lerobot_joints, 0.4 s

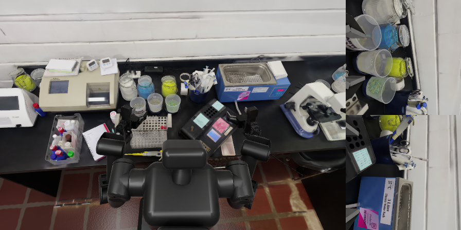R joints 0 -12 -27 -146 -4 69 40, 457 -325 189, 92 26 -27, 28 -96 1, 107. L joints 2 16 16 -153 23 78 -16, 442 220 165, 87 -34 -35, -36 -93 3, 66. Camera -180 44 1131, 53 -1 -85, 1 -100 2
{"right_j1.pos": 0.3, "right_j2.pos": -11.7, "right_j3.pos": -27.3, "right_j4.pos": -146.1, "right_j5.pos": -4.3, "right_j6.pos": 68.7, "right_j7.pos": 40.3, "right_grip.pos": 100, "left_j1.pos": 1.6, "left_j2.pos": 15.9, "left_j3.pos": 15.6, "left_j4.pos": -153.3, "left_j5.pos": 23.1, "left_j6.pos": 77.7, "left_j7.pos": -16.2, "left_grip.pos": 62}

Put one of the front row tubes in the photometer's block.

{"right_j1.pos": 0.3, "right_j2.pos": -11.7, "right_j3.pos": -27.3, "right_j4.pos": -146.1, "right_j5.pos": -4.3, "right_j6.pos": 68.7, "right_j7.pos": 40.3, "right_grip.pos": 100, "left_j1.pos": 6.1, "left_j2.pos": 38.3, "left_j3.pos": 24.7, "left_j4.pos": -142.5, "left_j5.pos": 33.1, "left_j6.pos": 68.0, "left_j7.pos": -37.8, "left_grip.pos": 17}
